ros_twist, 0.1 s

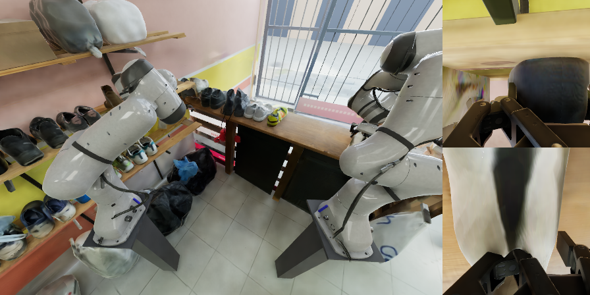R 502 -811 56, 27 -8 -96, 56 82 9, 40. L 646 631 230, 56 71 -43, -78 63 3, 65. Camera -313 -2 716, 72 5 -69, 5 -100 -2

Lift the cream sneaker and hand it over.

right_twist: {linear: {x: -0.003, y: -0.003, z: -0.003}, angular: {x: 0.00, y: 0.00, z: 0.00}}
right_gripper: {position: 0.000}
left_twist: {linear: {x: 0.002, y: 0.004, z: 0.002}, angular: {x: 0.00, y: 0.00, z: 0.00}}
left_gripper: {position: 0.089}
